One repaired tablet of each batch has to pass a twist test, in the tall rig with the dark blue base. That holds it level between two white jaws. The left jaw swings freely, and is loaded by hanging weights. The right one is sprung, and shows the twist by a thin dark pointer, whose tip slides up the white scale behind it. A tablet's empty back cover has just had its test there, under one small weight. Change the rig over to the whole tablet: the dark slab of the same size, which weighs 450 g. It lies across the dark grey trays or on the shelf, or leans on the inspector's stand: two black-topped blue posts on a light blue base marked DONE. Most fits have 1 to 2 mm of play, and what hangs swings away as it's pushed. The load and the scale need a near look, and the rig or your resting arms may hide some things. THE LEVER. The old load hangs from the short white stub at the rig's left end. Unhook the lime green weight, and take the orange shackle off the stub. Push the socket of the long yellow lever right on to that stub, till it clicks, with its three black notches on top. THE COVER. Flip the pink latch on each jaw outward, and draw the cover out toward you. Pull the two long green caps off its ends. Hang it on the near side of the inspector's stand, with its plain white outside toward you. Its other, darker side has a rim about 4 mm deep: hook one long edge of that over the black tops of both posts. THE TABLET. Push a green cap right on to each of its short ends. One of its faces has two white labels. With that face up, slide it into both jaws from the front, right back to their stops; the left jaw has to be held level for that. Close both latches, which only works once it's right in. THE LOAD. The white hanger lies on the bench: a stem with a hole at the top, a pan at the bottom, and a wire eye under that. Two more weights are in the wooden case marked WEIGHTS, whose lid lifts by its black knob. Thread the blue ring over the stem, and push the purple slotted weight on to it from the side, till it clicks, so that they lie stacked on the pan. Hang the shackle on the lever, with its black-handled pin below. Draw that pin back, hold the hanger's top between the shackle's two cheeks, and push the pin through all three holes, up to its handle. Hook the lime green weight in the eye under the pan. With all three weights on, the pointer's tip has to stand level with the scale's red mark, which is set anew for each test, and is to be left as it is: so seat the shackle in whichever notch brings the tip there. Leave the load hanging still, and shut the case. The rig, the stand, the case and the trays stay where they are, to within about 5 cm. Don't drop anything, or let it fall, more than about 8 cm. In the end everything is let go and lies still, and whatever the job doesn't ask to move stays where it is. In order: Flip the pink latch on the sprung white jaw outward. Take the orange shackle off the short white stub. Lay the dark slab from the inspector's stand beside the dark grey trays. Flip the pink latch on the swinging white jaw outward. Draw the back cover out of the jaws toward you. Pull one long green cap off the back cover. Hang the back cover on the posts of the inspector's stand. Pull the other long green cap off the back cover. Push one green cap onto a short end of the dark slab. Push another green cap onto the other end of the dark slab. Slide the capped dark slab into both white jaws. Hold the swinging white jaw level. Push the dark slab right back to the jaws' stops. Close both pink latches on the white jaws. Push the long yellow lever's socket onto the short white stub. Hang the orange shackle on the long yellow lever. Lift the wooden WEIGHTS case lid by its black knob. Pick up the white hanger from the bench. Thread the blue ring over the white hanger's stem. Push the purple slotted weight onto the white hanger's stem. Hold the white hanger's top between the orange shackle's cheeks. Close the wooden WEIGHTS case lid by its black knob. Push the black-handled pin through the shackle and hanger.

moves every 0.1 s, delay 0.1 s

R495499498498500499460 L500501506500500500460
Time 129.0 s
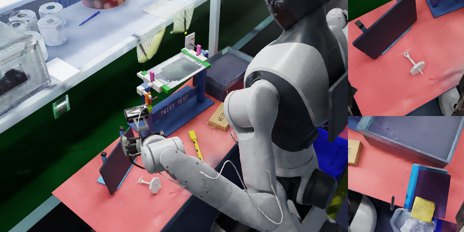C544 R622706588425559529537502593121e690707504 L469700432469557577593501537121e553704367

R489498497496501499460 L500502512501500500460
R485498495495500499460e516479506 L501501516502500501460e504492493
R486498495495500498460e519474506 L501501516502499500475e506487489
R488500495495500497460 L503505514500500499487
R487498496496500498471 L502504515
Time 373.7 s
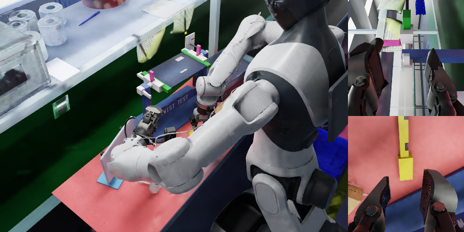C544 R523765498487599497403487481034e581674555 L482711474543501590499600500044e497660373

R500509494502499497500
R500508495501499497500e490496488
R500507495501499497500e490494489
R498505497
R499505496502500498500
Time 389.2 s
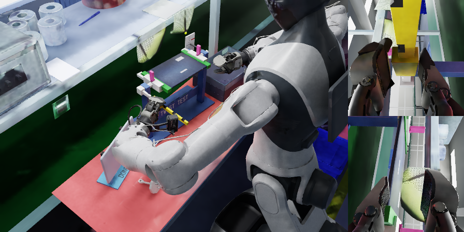C544 R539704532409508460492400497036e670671570 L483711489543500590500600500027e494667377

R504499517502502498500
R504500517502502498500
R503500517502502498500
R503500517501502498500
R503499517501502498500
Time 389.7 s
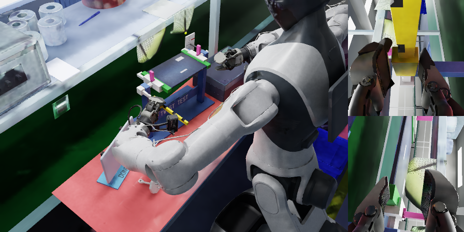C544 R541705540408514463487401495036e673669568 L483711489543500590500600500027e494667377

R503500516502502498500
R503499516502502499500
R502499516501502499500
R502499517501502498500
R502498517
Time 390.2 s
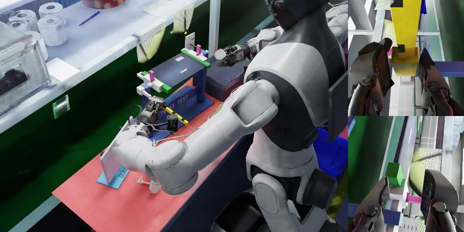C544 R542706546408518466483402494036e675668567 L483711489543500590500600500027e494667377

R502498517502501499500
R502499517502502498500
R502498517501502498500
R502498516
R501498516501501499500
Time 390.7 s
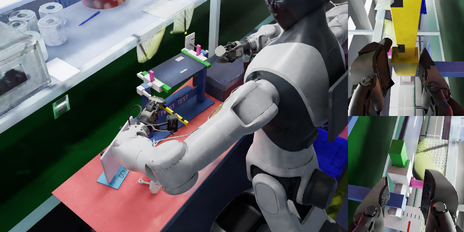C544 R543706553408522468479402493036e677667566 L483711489543500590500600500027e494667377

R500497516
R499496517
R499497517501501499500
R498497515
R498496515
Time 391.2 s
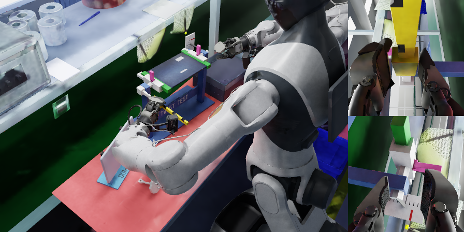C544 R544707561408524469477403493036e676667567 L483711489543500590500600500027e494667377

R499497515501500500500
R499496514
R498495512
R497496511
R497496510
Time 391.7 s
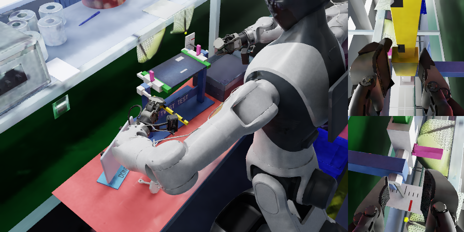C544 R543706569408525470476403492036e675667568 L483711489543500590500600500027e494667377

R498496509
R498496509500500500500
R498496508e498505501
R498496507e498506501
R499499505
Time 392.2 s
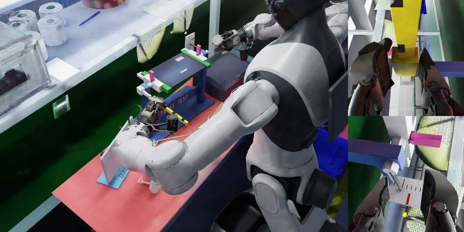C544 R542704573408525470476403492036e674668568 L483711489543500590500600500027e494667377

R499501504
R499499504
R499498504
R499498504
R499497504
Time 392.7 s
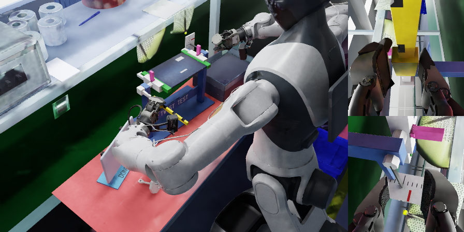C544 R542705575408526470476403492036e673669569 L483711489543500590500600500027e494667377

R499497504500499500500
R499496504
R498496504
R499497504
R499497504
